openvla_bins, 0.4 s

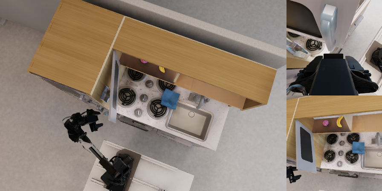R -202 108 1016, 56 -1 83, 27 95 -17, 40. Camera 1433, -1 -18 -98

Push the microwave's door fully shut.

127 118 130 132 141 138 198
